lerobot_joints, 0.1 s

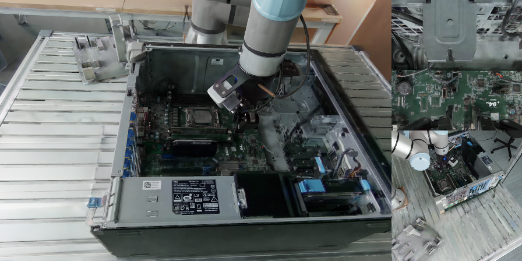R joints 76 -92 137 -135 -89 78, 382 42 52, 0 0 -100, 100 -1 0, 26. Camera 753 -122 494, -62 10 -78, 6 99 8
{"j1.pos": 75.5, "j2.pos": -91.9, "j3.pos": 136.9, "j4.pos": -135.1, "j5.pos": -88.9, "j6.pos": 77.6, "grip.pos": 32}

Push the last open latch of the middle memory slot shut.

{"j1.pos": 75.5, "j2.pos": -91.3, "j3.pos": 137.3, "j4.pos": -135.8, "j5.pos": -88.9, "j6.pos": 77.5, "grip.pos": 32}
